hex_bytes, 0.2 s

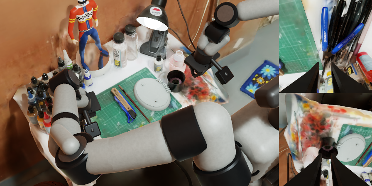R 183 967 772, -9 99 10, -71 0 -70, 15. L -182 1027 639, -6 99 14, -91 0 -41, 21. Camera 1105, 0 81 58, 100 0 0

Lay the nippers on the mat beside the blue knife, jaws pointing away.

800800800800800800D1881B7F8863800800800C2A
